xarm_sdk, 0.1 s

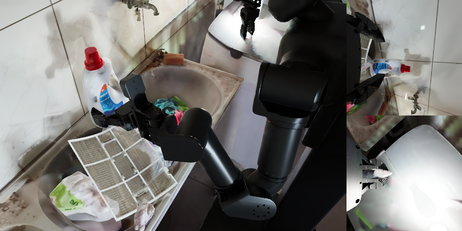R 316 -588 81, -8 4 -100, -55 -83 1, 21. L 480 325 284, 93 -27 -26, -27 -96 1, 105. Camera 1 770 868, 34 -60 -72, -87 -49 0
right.set_servo_cartesian([315.6, -588.1, 81.3, 179.6, 5.1, -33.7])
right.set_gripper_position(168)
left.set_servo_cartesian([480.0, 325.4, 284.2, 177.1, -74.6, -13.1])
left.set_gripper_position(850)

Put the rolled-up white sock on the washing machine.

right.set_servo_cartesian([318.0, -590.7, 77.6, 180.0, 4.8, -33.8])
right.set_gripper_position(0)
